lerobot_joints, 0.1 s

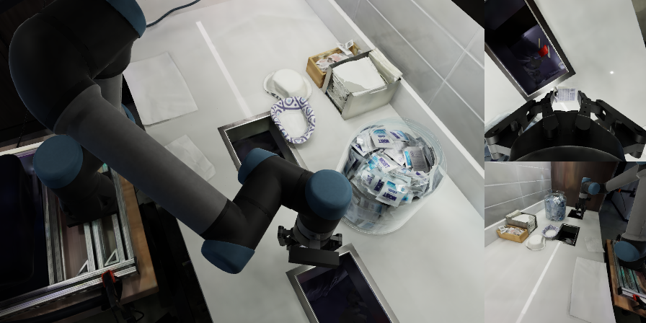R joints -230 -69 98 -119 -90 67, 487 -370 76, 0 0 -100, -89 46 0, 50. Camera 264 -575 896, 17 49 -85, 94 -33 0
{"j1.pos": -229.9, "j2.pos": -68.9, "j3.pos": 97.6, "j4.pos": -118.7, "j5.pos": -90.1, "j6.pos": 67.3, "grip.pos": 59}

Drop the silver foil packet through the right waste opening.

{"j1.pos": -232.1, "j2.pos": -60.8, "j3.pos": 85.7, "j4.pos": -114.9, "j5.pos": -90.2, "j6.pos": 65.1, "grip.pos": 12}
